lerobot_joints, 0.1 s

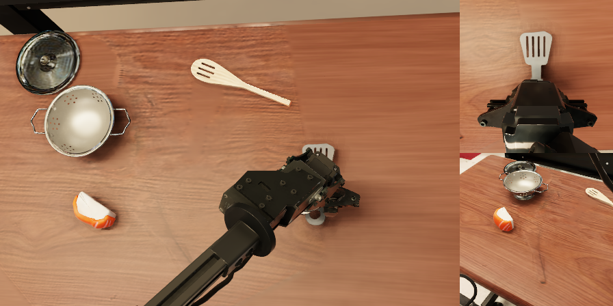R joints -38 16 17 2 56 -37, 254 -203 28, 2 -1 -100, -5 -100 1, 22. Camera 150 -249 724, 23 20 -95, 3 -98 -20
{"j1.pos": -37.7, "j2.pos": 16.5, "j3.pos": 17.5, "j4.pos": 2.2, "j5.pos": 56.0, "j6.pos": -37.4, "grip.pos": 43}

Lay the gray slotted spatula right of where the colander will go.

{"j1.pos": -38.7, "j2.pos": 19.1, "j3.pos": 16.6, "j4.pos": 1.9, "j5.pos": 54.0, "j6.pos": -38.0, "grip.pos": 9}
